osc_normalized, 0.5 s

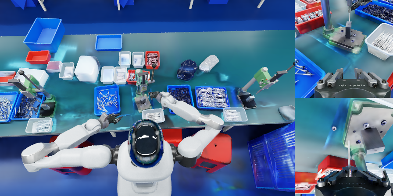R 586 -52 132, 61 43 -66, -47 87 13, 6. L 370 186 137, 53 -53 -67, -71 -71 0, 27. Camera -143 11 1407, 47 -3 -88, -3 -100 2

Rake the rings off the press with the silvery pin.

[0.004, 0.173, 0.022, 0.070, -0.089, 0.432, 1.00, 0.000, 0.000, 0.000, 0.000, 0.000, 0.000, 0.45]
